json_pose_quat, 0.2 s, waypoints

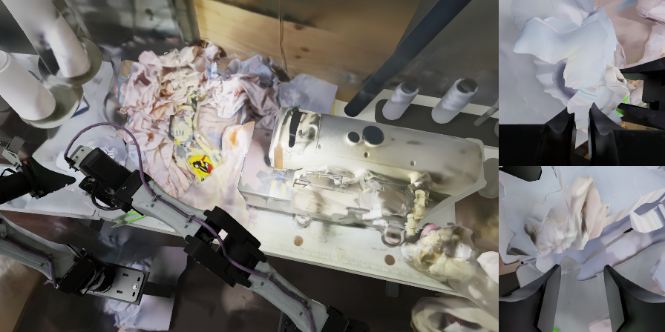R 228 334 30, 21 71 -67, 96 -28 0, 48. L 216 438 60, 74 -51 -43, -2 -67 75, 10. Camera 7 -95 867, 39 9 -91, 21 -98 0
{"right": {"position": [0.228, 0.334, 0.030], "rotation": [0.243, -0.734, -0.547, -0.322], "gripper": 0.048}, "left": {"position": [0.216, 0.438, 0.060], "rotation": [0.378, 0.831, 0.157, 0.377], "gripper": 0.010}}

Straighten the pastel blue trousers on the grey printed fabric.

{"right": {"position": [0.226, 0.334, 0.011], "rotation": [0.234, -0.740, -0.547, -0.314], "gripper": 0.047}, "left": {"gripper": 0.004}}
